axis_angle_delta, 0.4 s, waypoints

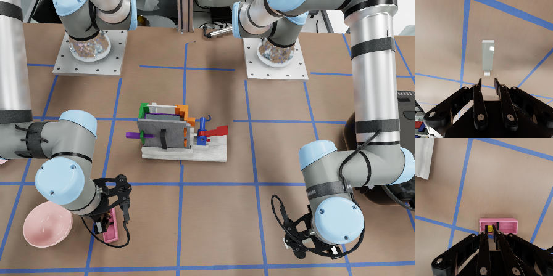R 654 -214 36, 0 0 -100, 97 26 0, 14. L 714 383 71, -9 33 -94, -97 -25 0, 35. Camera 826 17 823, -47 7 -88, 2 100 7

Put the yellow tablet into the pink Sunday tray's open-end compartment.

right position: -0.1 0.0 -0.5; rotation: 0.06 0.58 0.81 0.2; gripper: 0.0
left rotation: 0.72 0.10 -0.69 0.1; gripper: 3.5
